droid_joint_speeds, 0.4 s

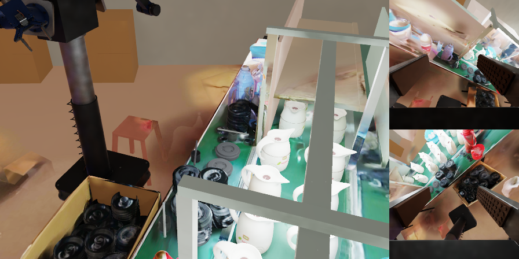R joints 99 -39 -146 -53 -143 -79, 246 -500 807, 56 1 -83, -52 -78 -36, 75. L joints -94 -63 -142 99 -129 142, 325 524 812, 79 -1 -62, 31 -86 41, 75. Torso joints 387. Base. Camera 1244 -1479 1283, -29 77 -56, 94 35 0

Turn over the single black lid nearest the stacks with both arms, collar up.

[0.00, 0.00, 0.00, 0.00, 0.00, 0.00, 0.00, 0.00, 0.00, 0.00, 0.01, 0.00, 0.00, 0.00, 0.000, 0.027, 0.000, 0.000]
